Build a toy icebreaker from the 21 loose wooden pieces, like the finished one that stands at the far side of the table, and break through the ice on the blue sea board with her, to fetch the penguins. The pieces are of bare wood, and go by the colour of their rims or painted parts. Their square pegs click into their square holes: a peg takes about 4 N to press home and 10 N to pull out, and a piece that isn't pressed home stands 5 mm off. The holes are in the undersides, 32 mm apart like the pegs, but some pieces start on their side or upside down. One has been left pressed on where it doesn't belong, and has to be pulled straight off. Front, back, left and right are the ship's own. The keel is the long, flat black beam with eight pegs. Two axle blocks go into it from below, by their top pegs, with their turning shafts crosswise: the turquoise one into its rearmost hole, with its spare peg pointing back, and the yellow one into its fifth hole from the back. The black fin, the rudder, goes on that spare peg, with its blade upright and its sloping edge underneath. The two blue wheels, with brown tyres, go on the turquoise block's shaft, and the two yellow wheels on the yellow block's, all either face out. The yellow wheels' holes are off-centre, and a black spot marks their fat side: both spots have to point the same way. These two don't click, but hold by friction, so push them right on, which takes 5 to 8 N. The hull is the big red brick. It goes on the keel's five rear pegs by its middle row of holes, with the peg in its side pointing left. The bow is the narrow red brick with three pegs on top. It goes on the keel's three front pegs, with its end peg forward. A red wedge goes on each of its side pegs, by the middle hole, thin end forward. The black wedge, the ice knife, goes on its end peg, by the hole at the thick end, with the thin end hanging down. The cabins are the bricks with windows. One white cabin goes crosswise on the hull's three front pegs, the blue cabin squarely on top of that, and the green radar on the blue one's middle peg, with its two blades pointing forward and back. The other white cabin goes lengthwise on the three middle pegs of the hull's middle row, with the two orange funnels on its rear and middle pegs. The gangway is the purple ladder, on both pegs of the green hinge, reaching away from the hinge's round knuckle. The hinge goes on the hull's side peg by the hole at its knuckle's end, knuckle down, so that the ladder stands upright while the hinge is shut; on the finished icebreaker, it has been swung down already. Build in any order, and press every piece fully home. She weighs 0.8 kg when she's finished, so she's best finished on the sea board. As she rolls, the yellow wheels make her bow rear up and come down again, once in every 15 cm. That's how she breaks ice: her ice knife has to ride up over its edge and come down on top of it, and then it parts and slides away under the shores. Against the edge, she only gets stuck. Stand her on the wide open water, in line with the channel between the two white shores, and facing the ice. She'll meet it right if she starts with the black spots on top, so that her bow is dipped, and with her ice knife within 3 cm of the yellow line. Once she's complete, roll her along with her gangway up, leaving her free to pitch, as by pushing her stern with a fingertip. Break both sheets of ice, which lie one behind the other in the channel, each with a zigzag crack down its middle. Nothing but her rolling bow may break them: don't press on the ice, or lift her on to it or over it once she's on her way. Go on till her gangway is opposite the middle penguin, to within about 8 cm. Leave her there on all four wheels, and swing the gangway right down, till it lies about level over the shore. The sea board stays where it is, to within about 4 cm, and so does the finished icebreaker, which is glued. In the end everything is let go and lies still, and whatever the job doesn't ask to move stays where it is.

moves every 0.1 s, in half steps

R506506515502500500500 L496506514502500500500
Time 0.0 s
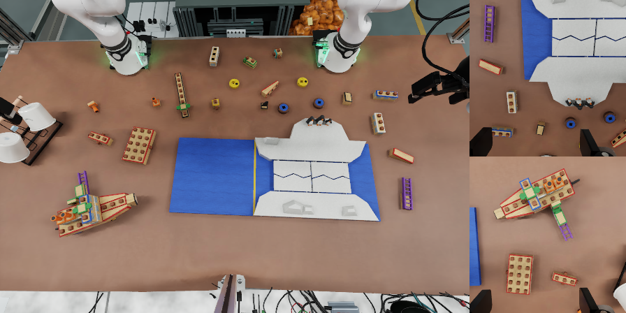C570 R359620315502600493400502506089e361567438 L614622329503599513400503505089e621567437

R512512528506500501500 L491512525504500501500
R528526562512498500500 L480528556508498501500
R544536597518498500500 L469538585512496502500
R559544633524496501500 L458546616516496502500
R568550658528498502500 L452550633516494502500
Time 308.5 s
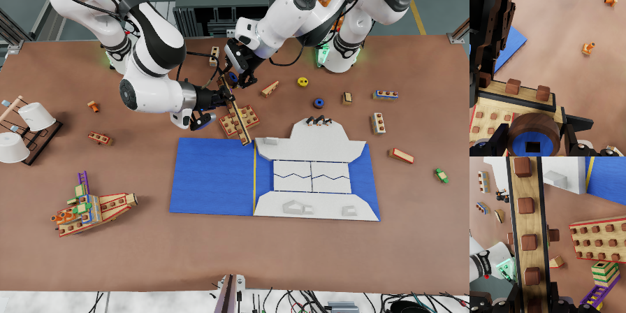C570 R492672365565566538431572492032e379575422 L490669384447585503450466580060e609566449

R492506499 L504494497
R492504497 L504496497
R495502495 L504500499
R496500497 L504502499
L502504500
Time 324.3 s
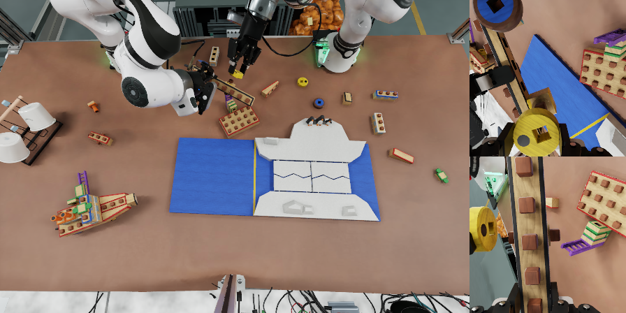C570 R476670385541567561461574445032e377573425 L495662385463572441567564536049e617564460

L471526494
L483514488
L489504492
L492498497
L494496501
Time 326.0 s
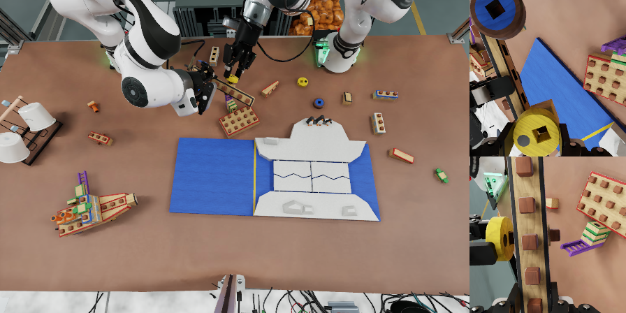C570 R476670384542567561461574445032e377573425 L492666383462572441566565537049e612565455

L495510491
L497508494
R501496504 L497504496
R501496504 L497504496
R501496504 L497504496
R501496504 L497504496
R501496504 L497504496
R501496504 L499504496
R503496504 L499504496
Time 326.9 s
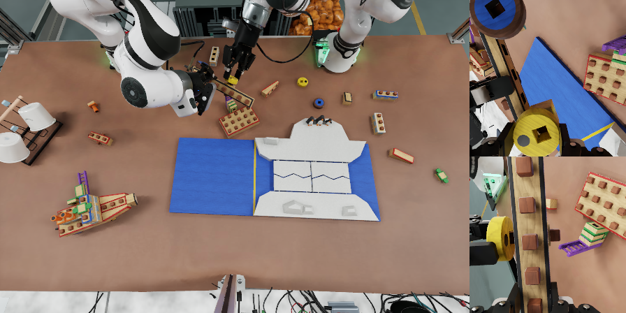C570 R476670384542568561461574445032e377573425 L492666382462572441566565537049e611565455

R503496504 L499504496
R503494504 L499504496
R503494504 L500504498
R505494507
R505494507
R505494507
R505494507
R505494507
R505494507
R505494507
R505494507
R505494507 L504496503
R505494507 L507490507
R505494507 L510484513
R505494505 L513476520
R505494505 L517472522
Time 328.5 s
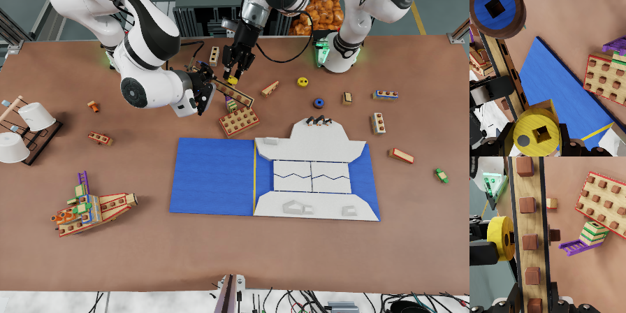C570 R476670384542567561461574445032e377573425 L491666382463572441566565538049e611565455

R505496505 L519466525
R506496503 L519468523
R506498501 L521470521
R506502499 L520474519
R506502497 L520476519
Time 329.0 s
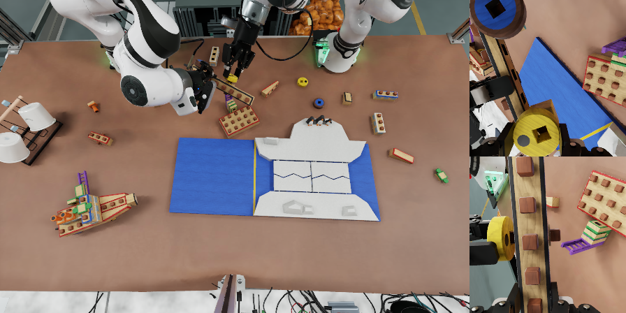C570 R476669385541567561462574445032e377573426 L491665383463572441566565538049e612565456

R504504497 L520476517
R504504497 L520476517
R505504495 L518476515
R501504492 L517476512
R498506488 L513482506
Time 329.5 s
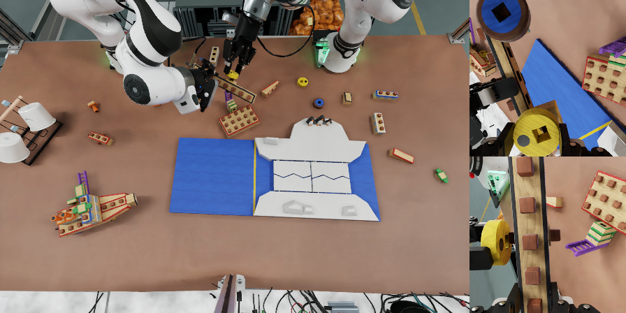C570 R477669386541567562463574445032e377573426 L492662385463572441566565537049e614565458

R494508485 L514494502
R492508485 L512504498
R492508487 L508510497
R491506489 L503510496
R493504493 L496506497
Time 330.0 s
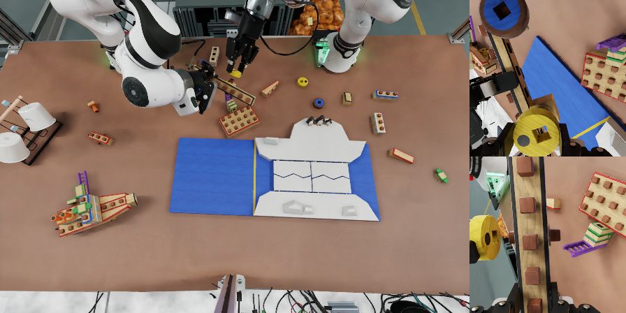C570 R477670385542567561462575445032e377573425 L495662385463572441566565537049e616564460

R497502496 L494504499
L492502501
L492502501
L494502499
L494502497
L494502497
L494502497
L494502497
L494502497
L508508499
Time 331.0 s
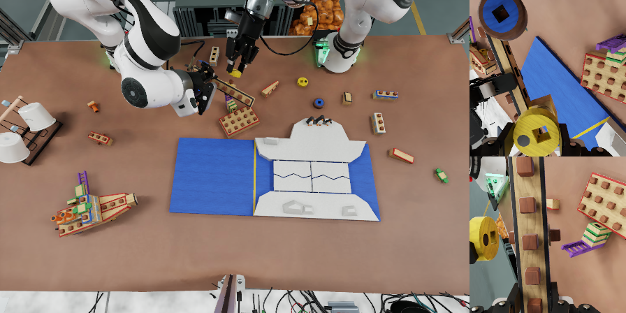C570 R477670384542567561461574445032e377573425 L494662386463572441566565537049e616564459

L520512499
L540518501
L560524504
L564520506
L563512508
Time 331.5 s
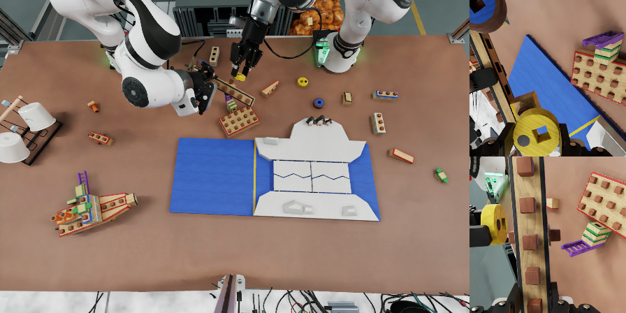C570 R477670384542567561461574445032e377573425 L499667385465574442567563539049e617564459

L550496507
L537488507495500505490
L527484506495500505490
L524486505495500505490
L522488505495500505490
